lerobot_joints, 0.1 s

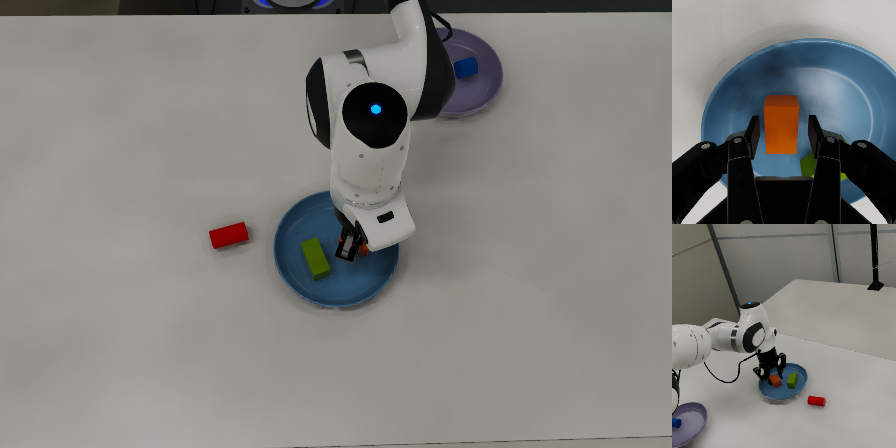R joints 4 35 8 -86 -6 122 -56, 700 127 28, 1 0 -100, 94 -34 1, 50. Camera 1039 78 859, -40 2 -91, 0 100 2
{"j1.pos": 4.3, "j2.pos": 35.5, "j3.pos": 7.7, "j4.pos": -85.7, "j5.pos": -6.1, "j6.pos": 122.1, "j7.pos": -56.2, "grip.pos": 57}

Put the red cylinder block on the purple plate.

{"j1.pos": 4.3, "j2.pos": 35.2, "j3.pos": 7.8, "j4.pos": -85.9, "j5.pos": -5.8, "j6.pos": 121.7, "j7.pos": -56.2, "grip.pos": 56}
